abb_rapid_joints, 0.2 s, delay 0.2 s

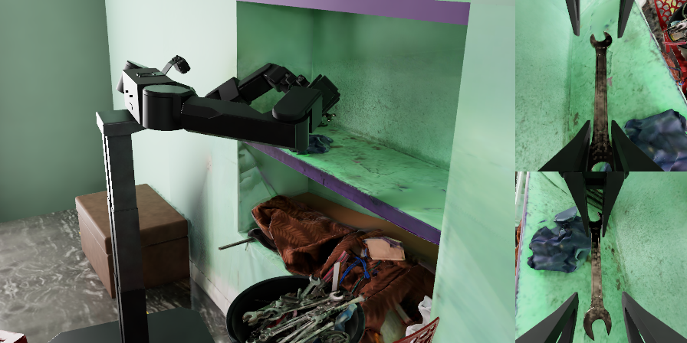R joints -86 45 74 -87 -41 43 17, 541 -110 189, 46 74 -50, 75 -2 66, 44. L joints 65 -18 -37 79 30 -60 -43, 556 -2 165, 42 -75 -51, -78 0 -63, 20. Camera -327 -1708 626, 35 87 -34, 93 -37 0
T_ROB_R: MoveAbsJ [-86.0,45.1,74.1,-87.2,-41.4,43.0,17.4], vmax, fine, tool0;
T_ROB_R: g_MoveTo 44.0;
T_ROB_L: MoveAbsJ [65.2,-17.9,-36.7,78.5,30.4,-60.1,-42.8], vmax, fine, tool0;
T_ROB_L: g_MoveTo 20.4;

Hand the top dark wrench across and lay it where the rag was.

T_ROB_R: MoveAbsJ [-84.9,43.8,74.6,-85.7,-40.5,42.3,16.8], vmax, fine, tool0;
T_ROB_R: g_MoveTo 44.4;
T_ROB_L: MoveAbsJ [66.6,-17.2,-37.1,77.5,29.3,-61.6,-41.5], vmax, fine, tool0;
T_ROB_L: g_MoveTo 0.0;
